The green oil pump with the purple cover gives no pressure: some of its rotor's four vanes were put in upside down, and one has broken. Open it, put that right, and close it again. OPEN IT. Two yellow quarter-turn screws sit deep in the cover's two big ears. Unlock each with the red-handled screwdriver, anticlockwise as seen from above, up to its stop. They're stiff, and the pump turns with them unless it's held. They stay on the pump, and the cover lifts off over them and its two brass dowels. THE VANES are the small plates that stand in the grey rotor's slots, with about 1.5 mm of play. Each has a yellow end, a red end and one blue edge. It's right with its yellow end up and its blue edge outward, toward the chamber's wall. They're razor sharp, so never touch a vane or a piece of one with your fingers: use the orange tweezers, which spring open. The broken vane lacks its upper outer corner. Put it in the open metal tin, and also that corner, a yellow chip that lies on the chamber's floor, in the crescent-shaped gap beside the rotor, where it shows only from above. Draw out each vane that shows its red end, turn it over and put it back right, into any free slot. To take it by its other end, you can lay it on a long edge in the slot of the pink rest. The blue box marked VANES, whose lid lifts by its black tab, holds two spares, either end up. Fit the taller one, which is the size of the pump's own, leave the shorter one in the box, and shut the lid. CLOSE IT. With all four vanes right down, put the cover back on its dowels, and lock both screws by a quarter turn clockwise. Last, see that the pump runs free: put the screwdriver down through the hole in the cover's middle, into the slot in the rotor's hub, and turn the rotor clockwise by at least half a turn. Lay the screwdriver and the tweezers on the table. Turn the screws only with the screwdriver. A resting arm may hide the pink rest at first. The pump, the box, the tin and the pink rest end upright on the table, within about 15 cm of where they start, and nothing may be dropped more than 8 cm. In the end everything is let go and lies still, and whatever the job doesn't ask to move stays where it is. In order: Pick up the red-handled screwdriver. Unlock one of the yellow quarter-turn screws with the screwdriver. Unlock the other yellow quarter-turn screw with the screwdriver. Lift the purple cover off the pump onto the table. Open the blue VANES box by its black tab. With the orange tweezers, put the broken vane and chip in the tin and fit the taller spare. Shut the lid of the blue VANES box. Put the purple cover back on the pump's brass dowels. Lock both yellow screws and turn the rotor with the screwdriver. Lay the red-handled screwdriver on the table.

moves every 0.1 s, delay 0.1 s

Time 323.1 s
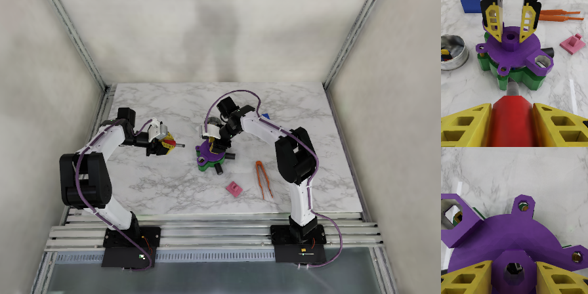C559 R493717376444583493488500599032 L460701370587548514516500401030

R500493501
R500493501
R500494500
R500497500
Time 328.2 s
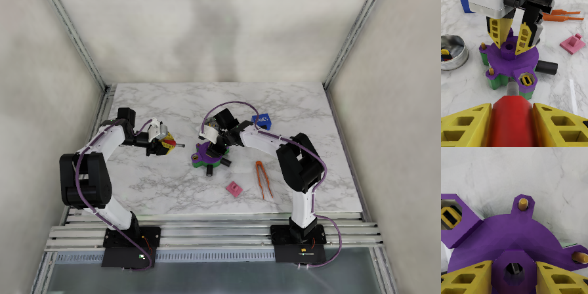C559 R491722377448583519533500594032 L460701370587548514516500401030

R511499505498530498490
R512499504498530498490
R513499504498530498490
R514499503498530498490
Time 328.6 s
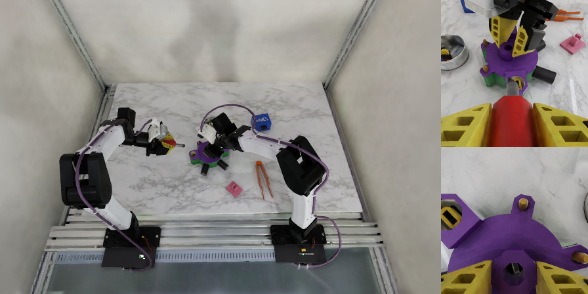C559 R490722377453583530553500585032 L460701370587548514516500401030

R515499503498531498490
R516499503497531498490
R517499502497531498490
R518499502497531498490
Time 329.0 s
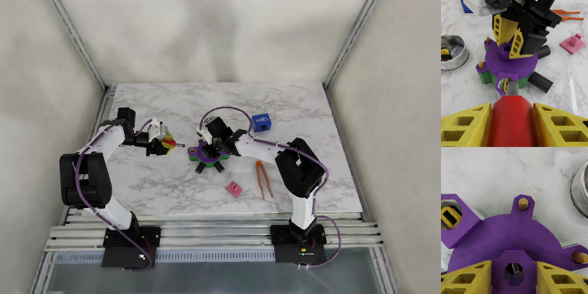C559 R490722378461583539570500571032 L460701370587548514516500401030

R518499502497531498490
R518499501497530498490
R517499501497530498490
R516499500497530498490
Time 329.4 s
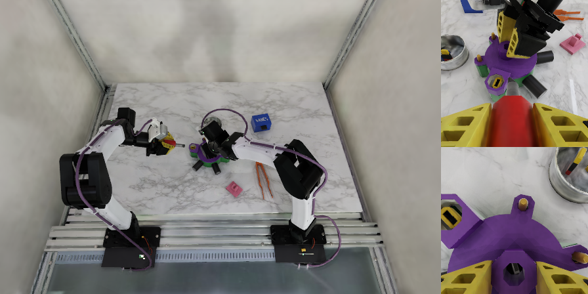C559 R492722378471583548585500552032 L460701370587548514516500401030

R514499500497530499490
R513499501497530499490
R514499502497529498490
R514500501497529498490
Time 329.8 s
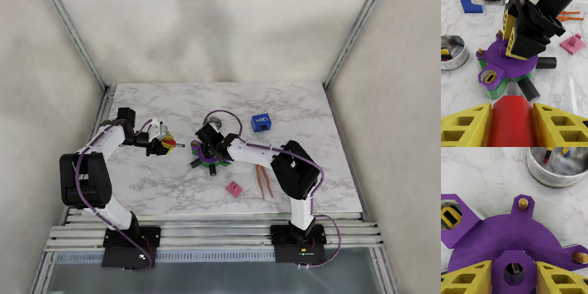C559 R492721378482583552595500532032 L460701370587548514516500401030

R514500500498528498490
R514500499498528498490
R513500498498521499490
R512500498498515499490
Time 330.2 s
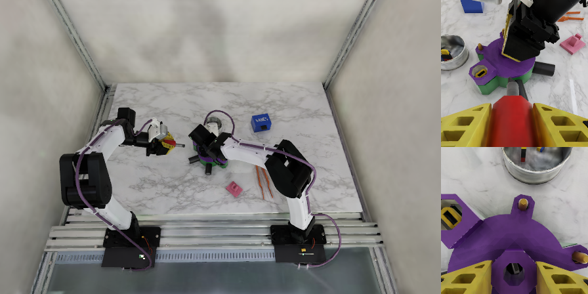C559 R493721379493583555599500512032 L460701370587548514516500401030

R511500497498509499490
R510500497497505498490
R509500497497504498521
R509501497497504498521
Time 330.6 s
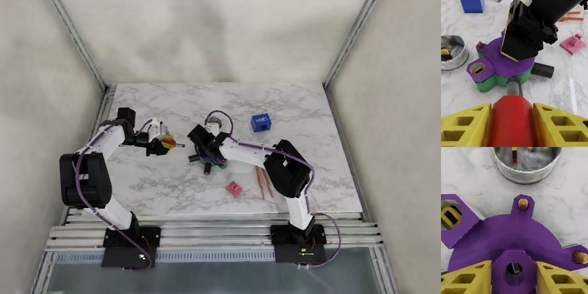C559 R493721379494583556600501508033 L460701370587548514516500401030

R509500497497503498518
R504498500
R500496503
R498495503
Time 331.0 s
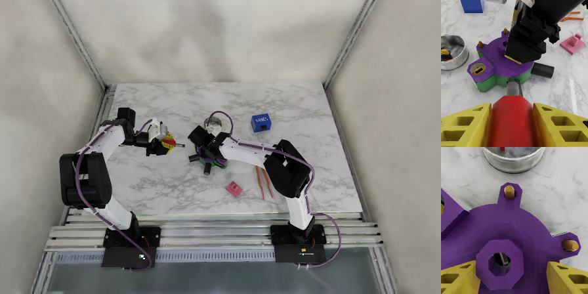C559 R496723377498585553600499505051 L460701370587548514516500401030

R498486500
R498478496
R498464492502500500500
R499452490503501500500
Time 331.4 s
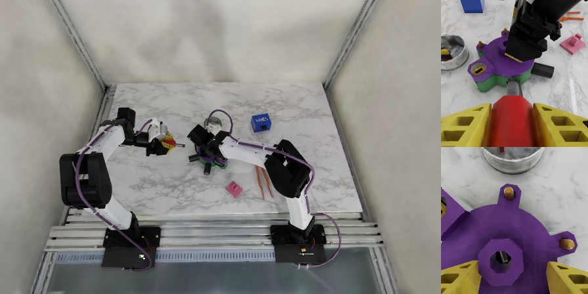C559 R496720377499586552600498505051 L460701370587548514516500401030

R497456479508506498500
R496465470513511495500
R498478464518514494500
R500487466521515494500
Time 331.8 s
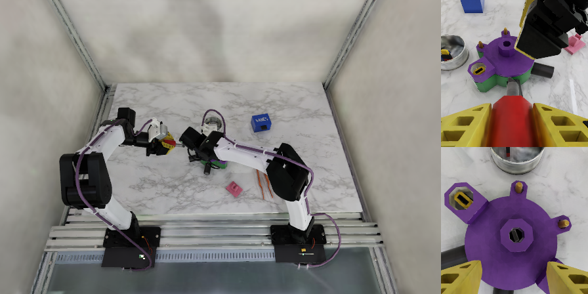C559 R491713368505582557600494500051 L460701370587548514516500401030

R504495471525515495500
R507503474527514495500
R508513474527512496500
R509516476526509496500
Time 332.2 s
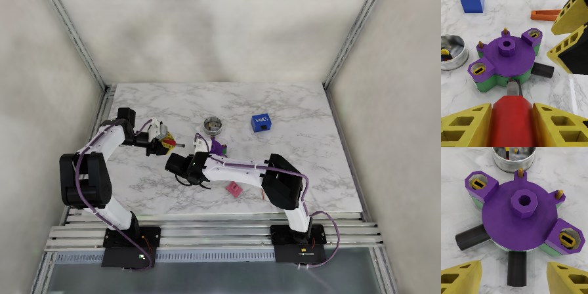C559 R488713357512567573599494488051 L460701370587548514516500401030

R509510485521507498500
R508505490520505499500
R507504492518503500500
R507507491516502499500
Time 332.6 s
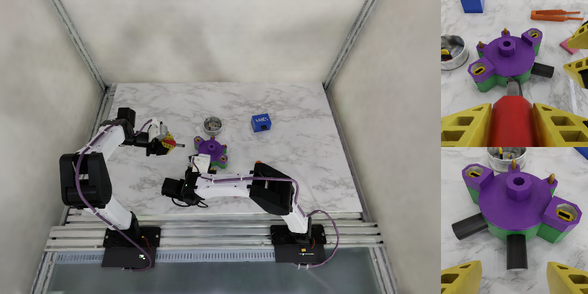C559 R488716351516555582598498483051 L460701370587548514516500401030

R505508491514500498500
R504507496511500499500
R506507499508500498500
R505508501507500498500
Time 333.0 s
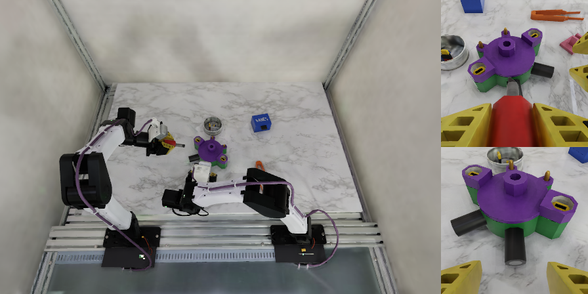C559 R488718349516548586598500482051 L460701370587548514516500401030

R505510500506500498500
R505512500505500497500
R505510499504499497500
R505506499504499497500
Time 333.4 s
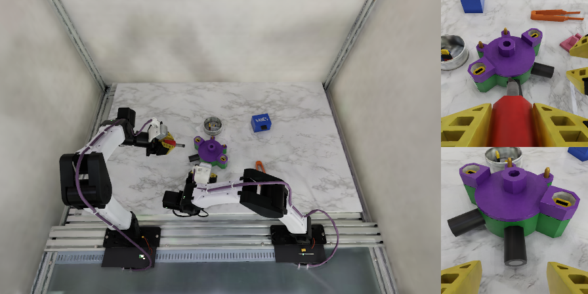C559 R488721349517547587598500481051 L460701370587548514516500401030

R505503499504499497500
R505502499504499497500
R505502499504499497500
R505502499504499497500
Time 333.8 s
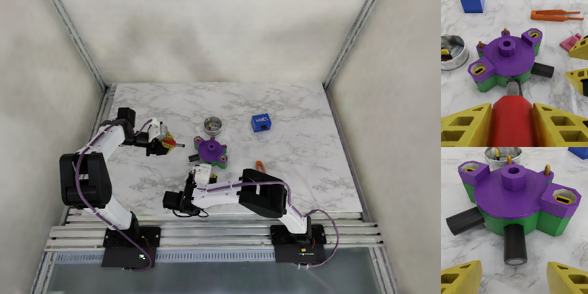C559 R488721349516547587598501481051 L460701370587548514516500401030

R504502499503499497500
R503501500502499498500
hold
hold
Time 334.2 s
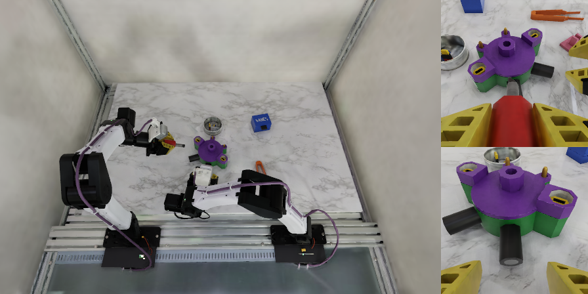C559 R489722349517544588598499482051 L460701370587548514516500401030

hold
hold
R500504503
R499509507500498499500
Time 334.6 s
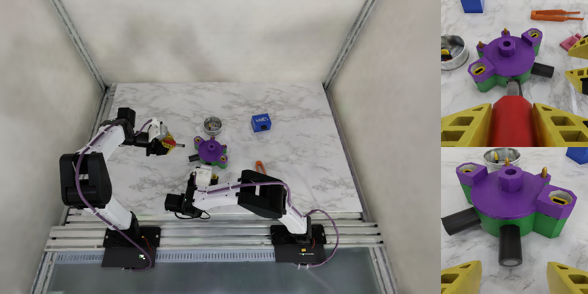C559 R489722349516544589598499482051 L460701370587548514516500401030

R500515511500496499500
R499518513500496499500
R497514514500497501500
R495509516500498503500
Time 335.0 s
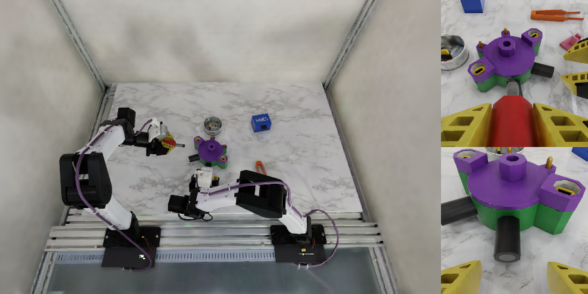C559 R490727350513543589599497487051 L460701370587548514516500401030

R497508516
R498508515
R498506513
R498506512
